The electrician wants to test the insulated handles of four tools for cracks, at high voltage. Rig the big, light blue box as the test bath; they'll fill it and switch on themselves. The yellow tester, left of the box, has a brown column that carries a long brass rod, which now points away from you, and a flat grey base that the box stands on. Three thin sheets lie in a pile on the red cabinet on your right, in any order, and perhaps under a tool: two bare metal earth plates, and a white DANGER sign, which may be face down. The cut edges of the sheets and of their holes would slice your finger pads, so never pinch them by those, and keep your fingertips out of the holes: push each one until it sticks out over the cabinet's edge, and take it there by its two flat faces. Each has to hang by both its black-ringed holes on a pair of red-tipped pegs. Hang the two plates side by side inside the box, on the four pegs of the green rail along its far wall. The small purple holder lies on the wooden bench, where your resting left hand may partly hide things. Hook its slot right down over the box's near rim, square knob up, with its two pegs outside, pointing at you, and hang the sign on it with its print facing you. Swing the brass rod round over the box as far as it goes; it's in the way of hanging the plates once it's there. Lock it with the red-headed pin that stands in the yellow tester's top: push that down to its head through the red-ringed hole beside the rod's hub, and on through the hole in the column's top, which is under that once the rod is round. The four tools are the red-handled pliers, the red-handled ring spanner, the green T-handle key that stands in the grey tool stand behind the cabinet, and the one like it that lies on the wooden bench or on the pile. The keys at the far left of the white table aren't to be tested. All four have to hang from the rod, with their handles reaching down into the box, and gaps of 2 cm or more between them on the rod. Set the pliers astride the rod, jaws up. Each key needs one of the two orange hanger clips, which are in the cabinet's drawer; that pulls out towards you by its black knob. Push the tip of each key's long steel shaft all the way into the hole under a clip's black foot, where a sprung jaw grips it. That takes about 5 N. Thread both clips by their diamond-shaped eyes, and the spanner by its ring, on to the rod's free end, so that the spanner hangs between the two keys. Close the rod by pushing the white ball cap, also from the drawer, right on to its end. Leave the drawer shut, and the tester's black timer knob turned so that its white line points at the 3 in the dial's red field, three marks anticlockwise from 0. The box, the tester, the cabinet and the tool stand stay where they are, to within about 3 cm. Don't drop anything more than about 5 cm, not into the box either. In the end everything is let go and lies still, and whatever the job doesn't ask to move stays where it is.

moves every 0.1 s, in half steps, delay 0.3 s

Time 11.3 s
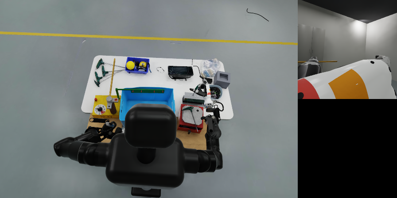C560 R577735418426454549558493581096e590752301 L502770358566515573538578450074e395737316

L562484509531504512490e554514552
L548480502520504505490e537496549
L543474509520504503490
L543484509525502508490
L548484504523502508490
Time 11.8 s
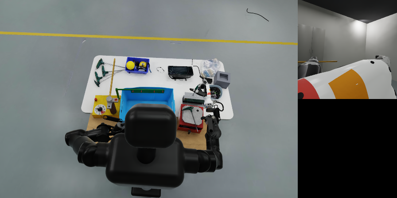C560 R577735418426454549558493581096e590752301 L515767361568505573528590468074e406739329

L530490500512502503490e529486538
L526490500510502503490e523474544
L519488513516500505490
L524488506514502503490
L520494501510502503490e524482530
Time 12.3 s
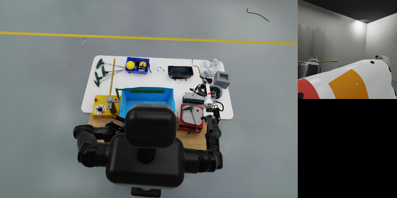C560 R577735418426454549558493581096e590752301 L523765362569498572522596481074e414739337

L518494501508500503490e524474534
L515488509510500503490
L516492505510502503490
L516496501508500503490
L512496501506500502490e520478526
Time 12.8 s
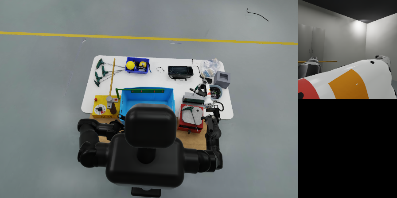C560 R577735418426454549558493581096e590752301 L528763363569494572519598490074e420735344

L508498499e512474523
L503492508
L502498504
hold
hold
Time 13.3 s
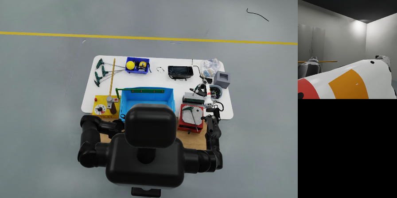C560 R577735418426454549558493581096e590752301 L530762363570492571517598494074e423732347

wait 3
L500508500
L500518500502500498490
L500524500
L498526500498500498490
L500514506
L497508514e499488508
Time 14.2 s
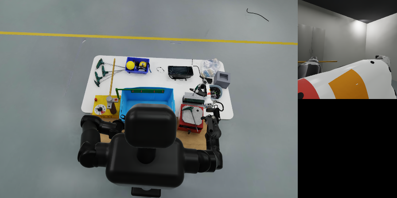C560 R577735418426454549558493581096e590752301 L530764364570490571517598496074e423732347

L497504520e499484510
L497502520
L497512512
L498524506
L498528502
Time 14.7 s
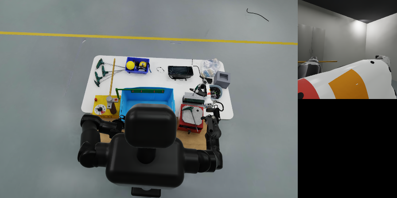C560 R577735418426454549558493581096e590752301 L530767366570490571519598496074e423732348

L498524498
L500518498
L500516496
L500514496
L500514496
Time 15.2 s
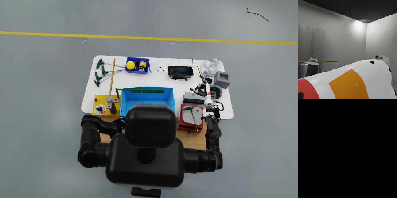C560 R577735418426454549558493581096e590752301 L530772368570490571518598496074e423732347

L500510498
L500508498e499514488
L500510498e497516488
L498510496
L500504496
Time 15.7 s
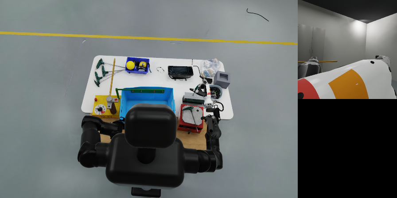C560 R577735418426454549558493581096e590752301 L530775368570490571518598496074e424734346

hold
hold
R501520490495494486495 L502500498500500500518
R503542482490488471495 L502500500500500500518
R508554478486488467493 L502498500500500500516
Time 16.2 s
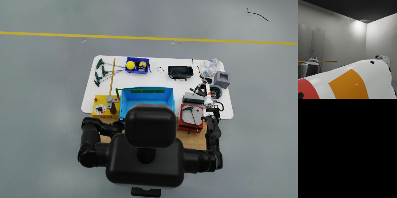C560 R577735418426454549558493581096e591751301 L530776367570490571518598496074e423735345

R508552478486488467495 L502500502500500500511
R508550478486488467493 L479502480500500500506
R508550478486488467495 L457504461
R505532486491492481500 L462508471
R505526488493494483495 L454498493500498498500e452502472
